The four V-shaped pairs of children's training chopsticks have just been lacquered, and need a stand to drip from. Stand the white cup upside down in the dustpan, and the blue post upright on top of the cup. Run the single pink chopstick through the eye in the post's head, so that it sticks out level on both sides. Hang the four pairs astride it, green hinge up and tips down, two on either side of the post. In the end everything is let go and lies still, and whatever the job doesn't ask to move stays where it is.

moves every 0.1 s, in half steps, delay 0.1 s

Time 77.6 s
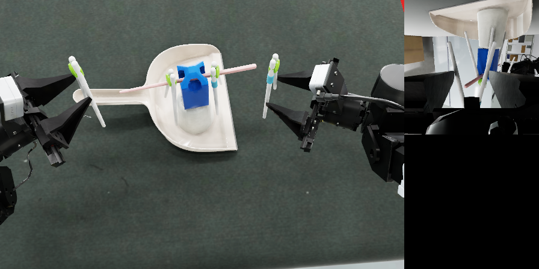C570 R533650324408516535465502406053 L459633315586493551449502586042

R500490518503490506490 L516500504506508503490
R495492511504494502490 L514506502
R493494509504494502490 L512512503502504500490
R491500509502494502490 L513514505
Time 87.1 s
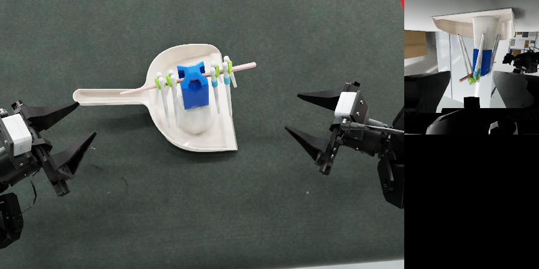C570 R542654314409512540460502408064 L457642306585494552447498585052

done
